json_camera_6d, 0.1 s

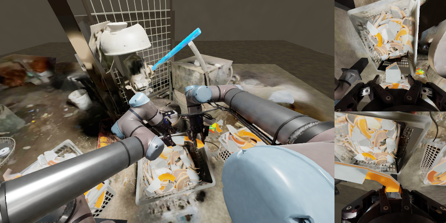R 182 180 610, 16 98 8, 95 -18 26, 44. L 40 152 615, 53 65 54, 1 -64 76, 88. Camera 1016, -3 -72 -69
{"right": {"position": [0.182, 0.180, 0.610], "rotation": [-0.272, -0.034, 0.962, 0.949, -0.176, 0.262], "gripper": 0.044}, "left": {"position": [0.040, 0.152, 0.615], "rotation": [-0.846, 0.401, 0.350, 0.011, -0.645, 0.764], "gripper": 0.088}}

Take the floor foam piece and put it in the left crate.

{"right": {"position": [0.182, 0.180, 0.610], "rotation": [-0.271, -0.033, 0.962, 0.949, -0.175, 0.262], "gripper": 0.004}, "left": {"position": [0.042, 0.159, 0.619], "rotation": [-0.849, 0.401, 0.343, 0.006, -0.642, 0.766], "gripper": 0.088}}
